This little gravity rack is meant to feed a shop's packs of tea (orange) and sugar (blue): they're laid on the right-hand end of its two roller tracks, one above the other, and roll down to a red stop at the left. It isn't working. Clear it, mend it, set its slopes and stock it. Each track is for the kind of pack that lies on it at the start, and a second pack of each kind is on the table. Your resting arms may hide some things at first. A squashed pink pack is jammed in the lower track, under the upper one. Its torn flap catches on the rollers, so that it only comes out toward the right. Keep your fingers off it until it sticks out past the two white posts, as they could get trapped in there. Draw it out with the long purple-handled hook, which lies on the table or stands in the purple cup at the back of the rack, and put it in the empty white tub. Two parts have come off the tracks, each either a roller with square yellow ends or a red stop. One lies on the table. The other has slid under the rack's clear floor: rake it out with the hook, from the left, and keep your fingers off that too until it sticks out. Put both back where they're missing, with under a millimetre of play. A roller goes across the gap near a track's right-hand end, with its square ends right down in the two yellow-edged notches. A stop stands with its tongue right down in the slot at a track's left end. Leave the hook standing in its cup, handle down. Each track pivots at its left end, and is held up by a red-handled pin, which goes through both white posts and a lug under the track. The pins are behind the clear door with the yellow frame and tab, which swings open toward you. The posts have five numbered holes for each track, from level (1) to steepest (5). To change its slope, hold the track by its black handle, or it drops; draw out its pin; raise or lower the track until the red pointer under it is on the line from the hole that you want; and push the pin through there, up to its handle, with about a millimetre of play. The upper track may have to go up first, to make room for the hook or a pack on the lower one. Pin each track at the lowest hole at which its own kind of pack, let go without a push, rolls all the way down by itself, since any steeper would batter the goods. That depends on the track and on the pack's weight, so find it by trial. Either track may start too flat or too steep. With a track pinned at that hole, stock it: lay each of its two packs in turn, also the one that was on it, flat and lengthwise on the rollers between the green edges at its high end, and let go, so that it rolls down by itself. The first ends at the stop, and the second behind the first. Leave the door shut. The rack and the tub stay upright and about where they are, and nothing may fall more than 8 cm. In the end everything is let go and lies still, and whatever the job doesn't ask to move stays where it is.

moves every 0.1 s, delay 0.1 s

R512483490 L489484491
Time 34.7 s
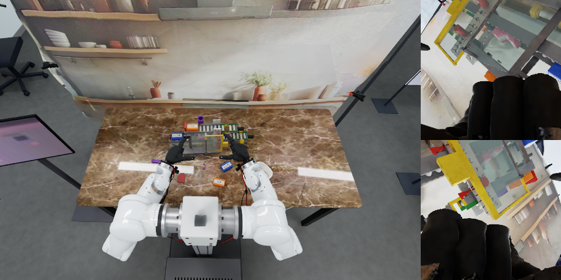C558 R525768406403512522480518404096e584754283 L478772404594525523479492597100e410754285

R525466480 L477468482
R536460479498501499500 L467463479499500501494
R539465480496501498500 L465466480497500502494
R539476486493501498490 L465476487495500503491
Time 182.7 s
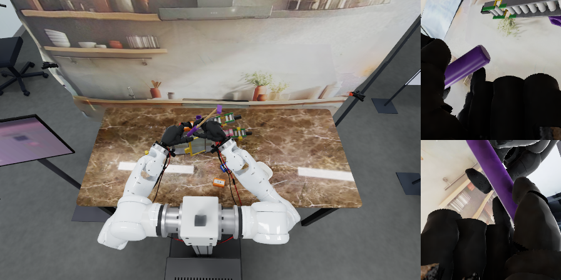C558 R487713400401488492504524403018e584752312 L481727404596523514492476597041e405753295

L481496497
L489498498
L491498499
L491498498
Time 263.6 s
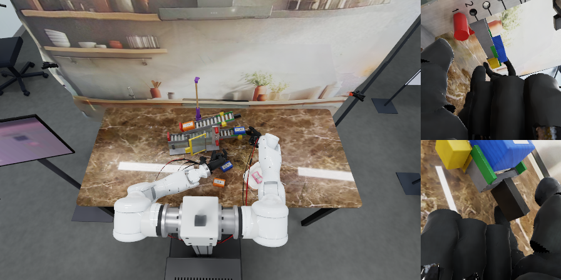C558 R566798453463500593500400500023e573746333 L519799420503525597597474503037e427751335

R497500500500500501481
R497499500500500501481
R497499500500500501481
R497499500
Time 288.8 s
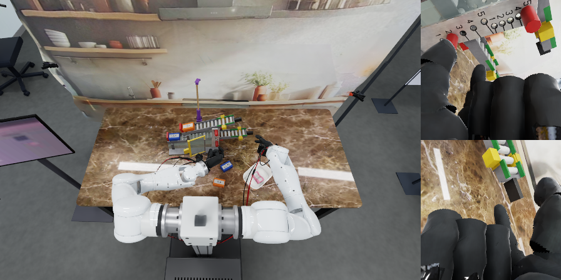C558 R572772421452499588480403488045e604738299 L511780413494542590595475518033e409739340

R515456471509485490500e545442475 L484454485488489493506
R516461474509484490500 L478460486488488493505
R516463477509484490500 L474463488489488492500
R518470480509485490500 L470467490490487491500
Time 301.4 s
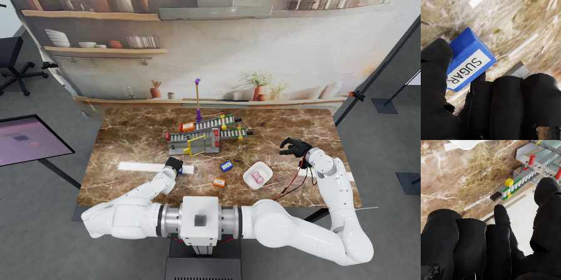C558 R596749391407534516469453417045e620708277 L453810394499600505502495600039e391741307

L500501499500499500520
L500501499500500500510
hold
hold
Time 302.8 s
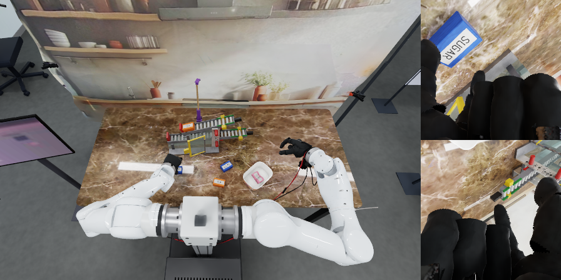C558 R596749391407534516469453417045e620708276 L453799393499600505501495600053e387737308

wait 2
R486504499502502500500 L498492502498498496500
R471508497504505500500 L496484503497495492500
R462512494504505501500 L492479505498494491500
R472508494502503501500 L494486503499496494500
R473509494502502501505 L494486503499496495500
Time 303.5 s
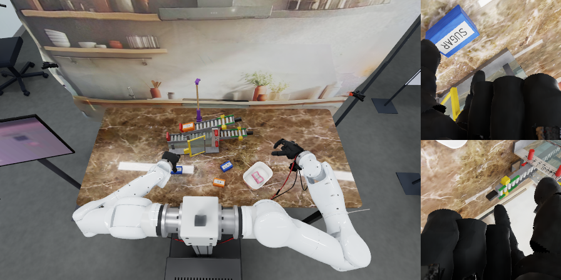C558 R585752391409533524463458417045e618711273 L451793395509600501494500600053e385734307

R469510495503503500505 L494484502497495492500
R462513493503503500500 L492480504498494491500
R472509494 L493486504499496494500
R472509493502500501500 L493487503498496494500
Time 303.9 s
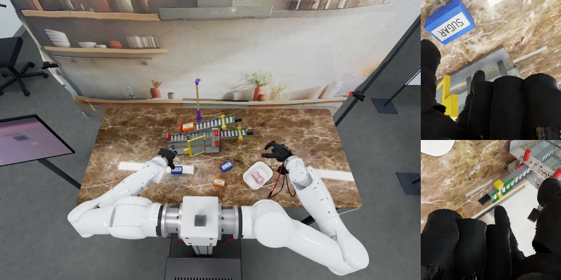C558 R573755390410532530459462417049e617713271 L449787396520598497488505599053e382731306

R469510495504502500500 L493484503497495492500
R463513493503501500500 L491479505498495491500
R472509494502500500500 L493486503499496494500
R473509494502500499500e498510505 L491486503499496495500
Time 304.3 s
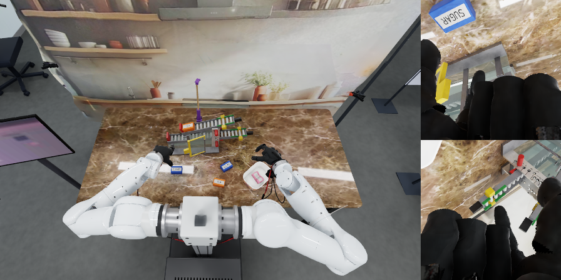C558 R562759389411531534456467416049e617714273 L447781397531595495482511598053e380728305

R469511495503500498500e497513508 L492483502498496492500
R462512493504500500500 L488479505499495491500
R473508495 L491487503499496494500
R473509494502499500500 L490487503499497494500
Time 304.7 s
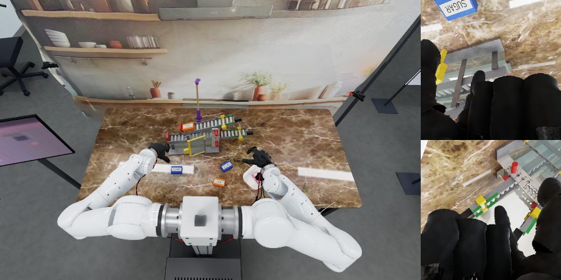C558 R552763388412532536455472415049e616719276 L444775398542591494479517596053e378725303

R470511495503499498500 L489483502497496491500
R463513493503498499500 L484480505498495491500
R473508495 L488487503499497494500
R474509495502499499500 L486488502499497494496
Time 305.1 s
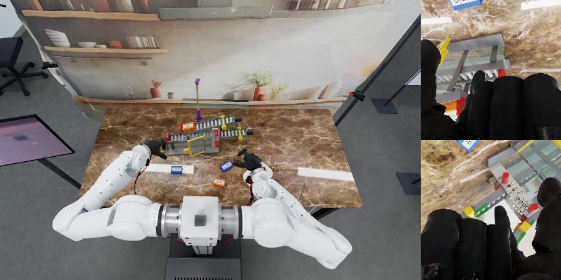C558 R539768386413533536456477413049e612727279 L440767399554584493476523594053e377722300

R470512496503498497500 L484485502498497491500
R464514494503497498500 L479482504498496491500
R475510495 L484488502498496494500
R475511495502498499500 L483489501499497494500
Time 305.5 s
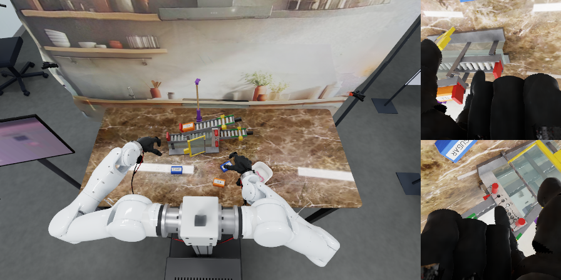C558 R528772385413535535457482411049e606736281 L434761400564577493476529592052e376721297

R470513496503497497500 L480487499499498490500
R464516494502497498500 L474486501499496489500
R475510496502498499500 L481491501499496493500
R476511496502497498505 L483493500499497494500
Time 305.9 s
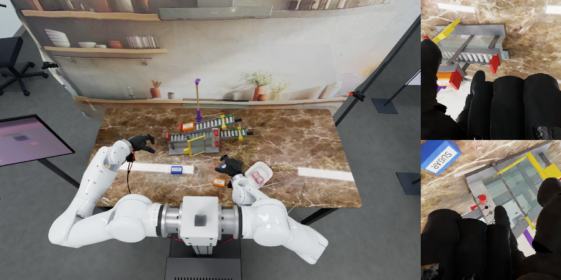C558 R517777384413537534460488409049e600743284 L427756400573568493477534591052e377722293

R471513497503496497505 L482492497499498492500
R465516495502495497500 L477492498499497491500
R476512496501497498500 L483495499500497493500
R476512497501497498500 L486496499500497495500
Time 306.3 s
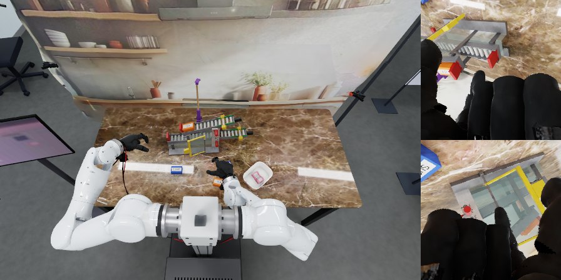C558 R506782383414540530464493407052e594749287 L420752400580559495479537590052e378725290

R470514498503495496500 L487496498499498494500
R465516497503494496500 L485495498500497493500
R476511498501496497500 L488497499500497496500
R476512499501495497500 L491498499500498497500
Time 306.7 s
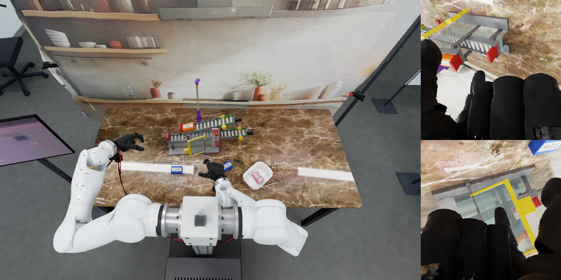C558 R495787383414544526470498405052e587753292 L416750399585553497479540589052e380727289

R471514501502494496500 L492498498500499496500
R466517500502493496500 L491498498499498496500
R476511500501495497500 L493499499499498497500
R477512503500495497500 L494499499
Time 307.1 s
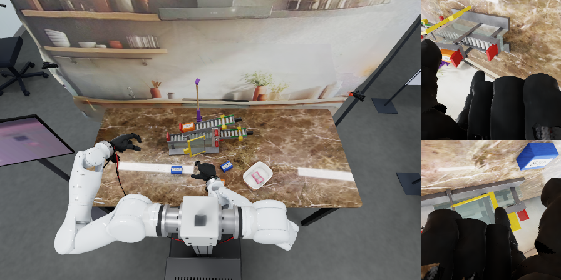C558 R484793383415548520478502403052e580756298 L413749399587549498480541589052e380728288

R471514506501493496500 L495500499500499498500
R469515506501493495500 L495499499
R478511505501495497500 L496500499500499498500
R482508507499495498500 L498500500
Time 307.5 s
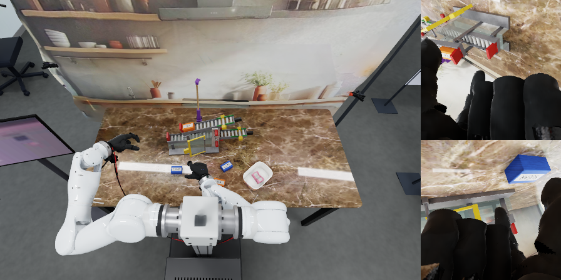C558 R474798386416553514486503401052e574758304 L412748399588547499480541589052e381728287

R485508510499495497500
R486506511499496498500
R489506508499497498500
R490504506
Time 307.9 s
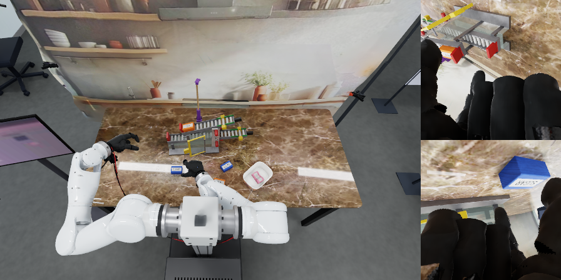C558 R469801390417555508492502400052e570758309 L411748399589546499480541589052e381728287

R491503505499498499500
R493503504
R494502504499498499500
R493503503
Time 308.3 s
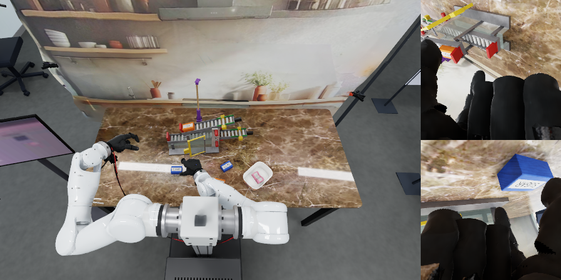C558 R467803392418557505494501400052e567758312 L411749399589546499480541589052e381728287

R493502504500498500500
R495502502
R497500501
R497499499
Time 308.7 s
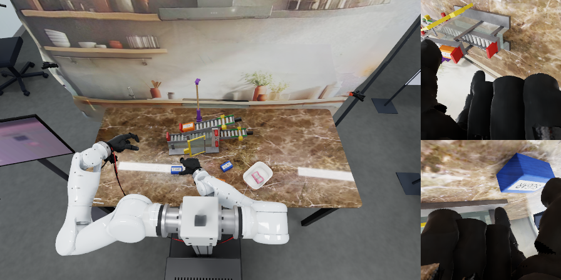C558 R465804393418558504496501400052e566758314 L411749399589546499480541589052e381728287

R498499499
R498499499
R498499499
R498499499
R498499499
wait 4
R493507501499498500500
R488512501
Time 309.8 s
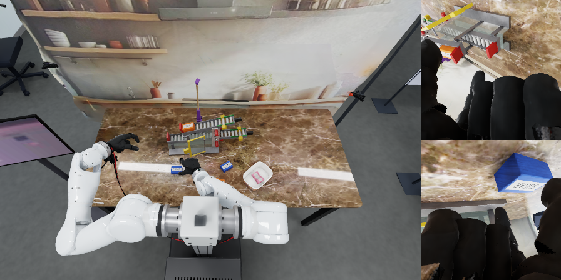C558 R463804393418557502497500400053e564758314 L411749399589546499480541589052e381728287

R489514502500498500500
R492512501
R494510501
R495508500500499500500
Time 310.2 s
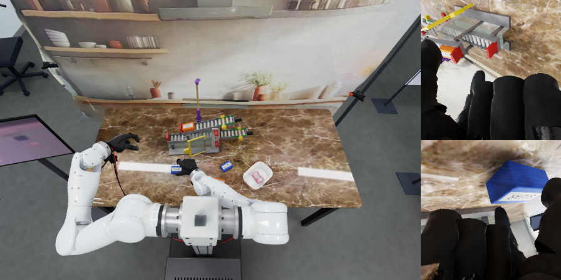C558 R460808394418557501499500400053e560758316 L411749399589546499480541589052e381728287

R496508500
R497508501
R495507500
R496507500
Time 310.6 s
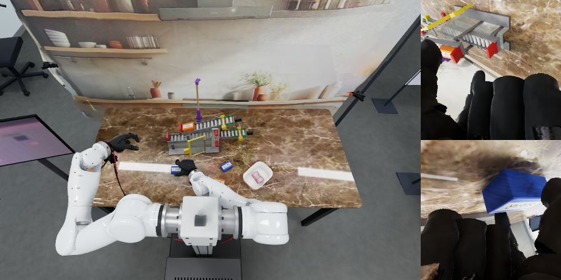C558 R457811394418557500500500400053e557758316 L411749399589546499480542589052e381728287

R497506500
R499503500499500500495
R500501500500500500495
R501501500500500500489
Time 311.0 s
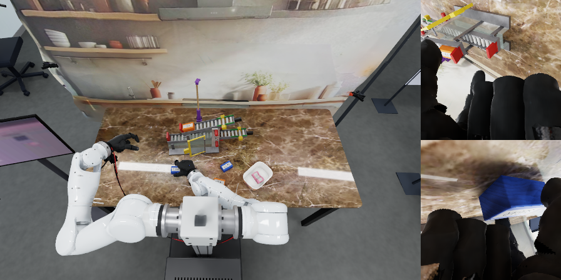C558 R457812394417556500500500400051e556758316 L411749399589546499480542589052e381728287

R501501500500500499489
R501501500500500499489
R500500500500499500489
R500500500500499500489
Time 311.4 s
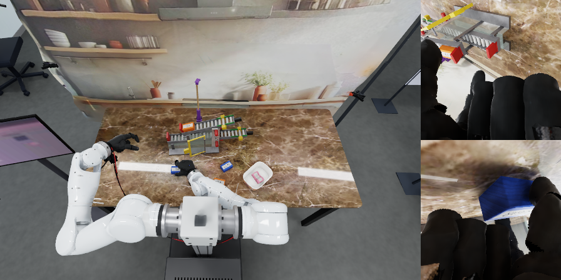C558 R456812394418557500500500400039e556758316 L411749399589546499480542589052e381728287

R501501500500500500495
R502501500500500500495
R502501500500500500495
R502501500500500500505
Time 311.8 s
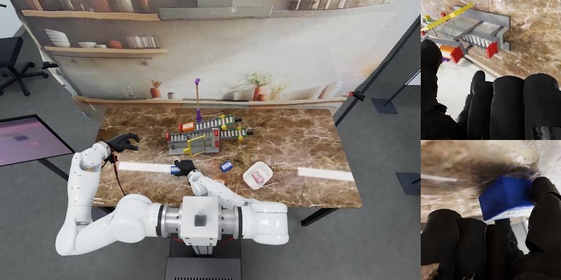C558 R457812394417556499501500400039e557758316 L411749399589546499480542589052e381728287

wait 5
R502486500500501499500
R503471500
R514471499501504497500
R527480498502507495500
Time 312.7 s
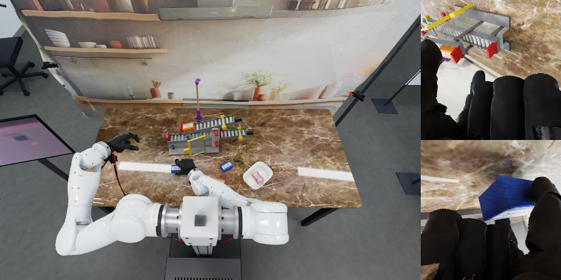C558 R460805394419559502497500400039e561758315 L411749399589546499480542589052e381728287

R525489495501506496500
R524489493501506497500
R528486492501508498500
R524489492500506499500
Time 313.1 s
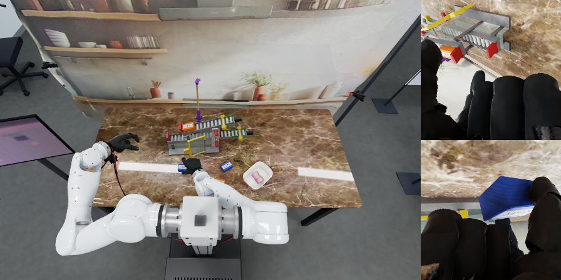C558 R472800391423563512486501401039e569758311 L411749399589546499480542589052e381728287

R524487492500506500500
R529485492500507500500
R524487492500506500500
R524487493500506501500
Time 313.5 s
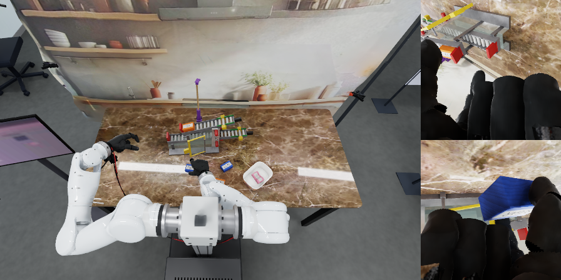C558 R482795388425563518477501403039e577757305 L411749399589546499480542589052e381728287

R528485492500507502500e515498475
R525487493500506502500e512499475
R525487492499506502500
R530485493500507502500
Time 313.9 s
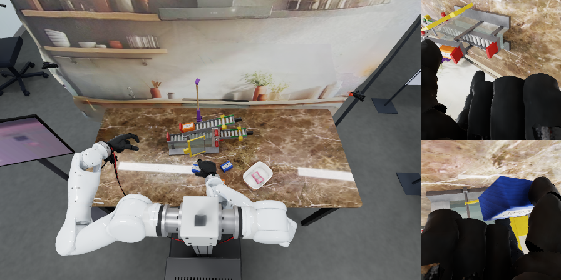C558 R492790384425561525469500405039e582755297 L411749399589546499480542589052e381728287

R525486494500505502500
R525486495500505503500e510495474
R529484495500506504500e510494469
R526488496499505503500
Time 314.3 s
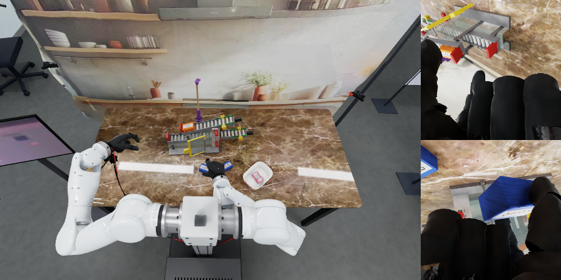C558 R504783382425558531461499408039e588752289 L411749399589546499480542589052e381728287

R526487498500504503500
R530484499500504504500
R527487500500504503500e509490478
R527487503501503502500e507491479
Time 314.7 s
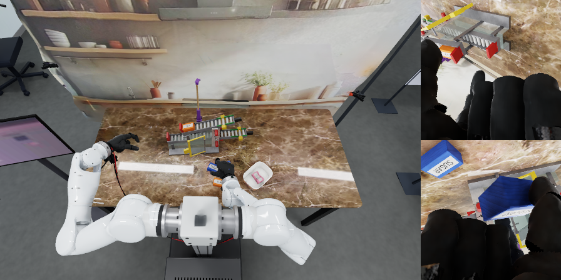C558 R514778381424554535457497410039e594748281 L411749399589546499480542589052e381728287

R531486504500503504500
R528487505500503503500
R527489510501502502500
R529489514500500502500
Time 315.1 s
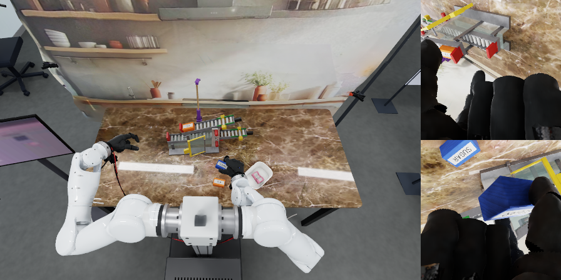C558 R525773382421550536455493411039e598743276 L411749399589546499480542589052e381728287

R528490514501500501500
R525492518501498501500
R525495523501497501500
R524495523501498499500
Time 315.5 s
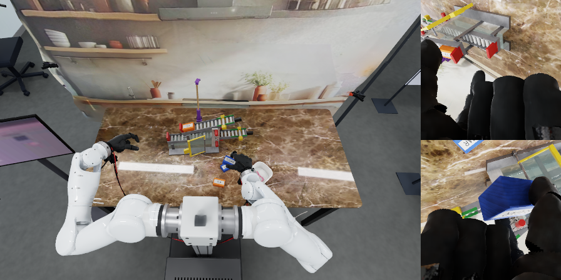C558 R535770389419548534458493410039e602739277 L411749399589546499480542589052e381728287

R521497526501497499500
R520499531501494499500
R519499528501496498500
R516500530502495497500
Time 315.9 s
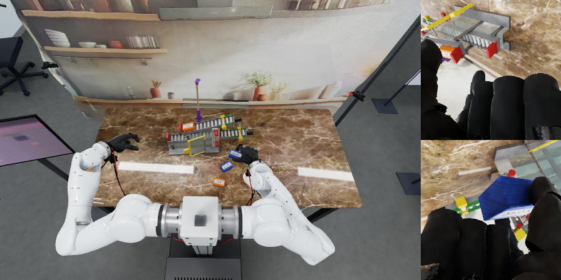C558 R542769399417548529464494407039e605738283 L411749399589546499480542589052e381728287

R513503533501493498500
R513503530500495498500
R510504530501494497500
R508506533501492497500
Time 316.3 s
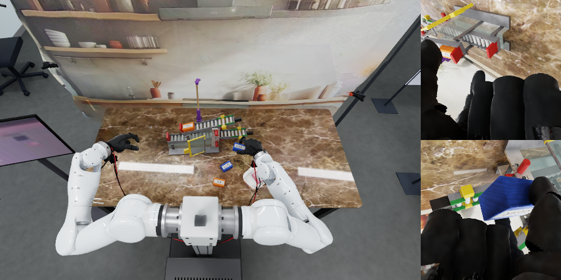C558 R547770410416550520474496404039e605739293 L411749399589546499480542589052e381728287

R509505530501494497500
R507505531501494497500
R505507534501492496500
R505506531501493497500
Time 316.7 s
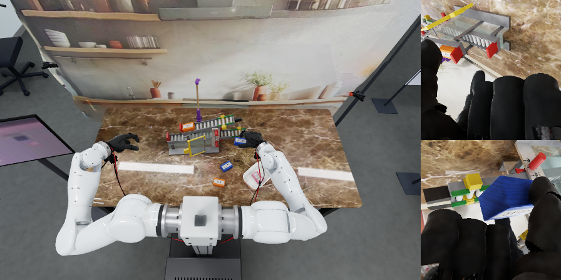C558 R550773422417554511485498401039e603740305 L411749399589546499480542589052e381728287

R505506531501493497500
R504508531501493496500
R503507530500494496500
R502504518500497498500
